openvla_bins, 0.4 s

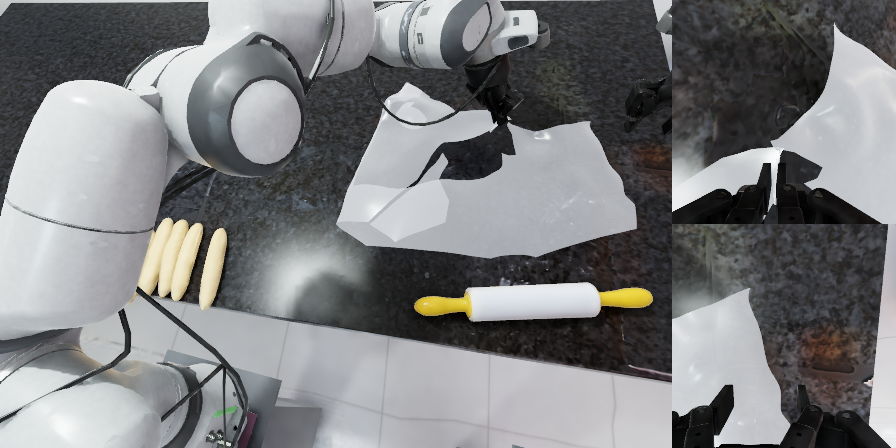R 557 -174 683, 9 41 91, 98 11 -14, 58. L 343 -223 803, 48 50 72, 44 56 -70, 8. Camera 717, -13 -43 -89

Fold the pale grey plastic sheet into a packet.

128 128 128 128 129 128 166 128 128 128 127 127 128 0
